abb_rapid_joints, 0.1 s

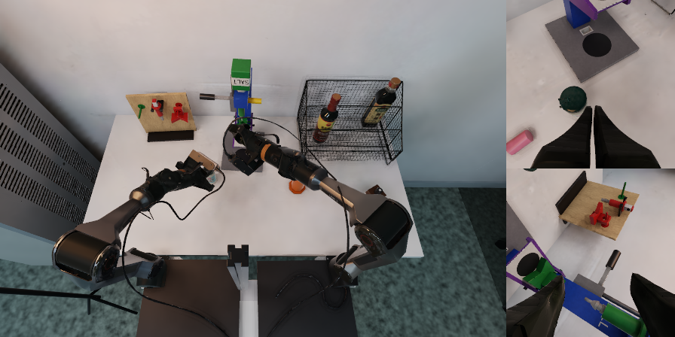R joints 40 92 -62 -57 -3 -54, 364 31 267, 67 62 -40, 4 50 86, 65. L joints -19 78 -37 -48 19 58, 295 140 141, 51 -39 -77, -61 -79 0, 0. Camera -110 0 965, 46 -2 -89, 0 -100 2
T_ROB_R: MoveAbsJ [39.5,91.8,-62.2,-57.3,-3.2,-54.3], vmax, fine, tool0;
T_ROB_R: g_MoveTo 65.5;
T_ROB_L: MoveAbsJ [-19.3,78.1,-36.6,-48.2,19.1,58.0], vmax, fine, tool0;
T_ROB_L: g_MoveTo 0.0;

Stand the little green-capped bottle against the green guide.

T_ROB_R: MoveAbsJ [37.2,95.0,-57.8,-48.9,-14.2,-51.0], vmax, fine, tool0;
T_ROB_R: g_MoveTo 65.0;
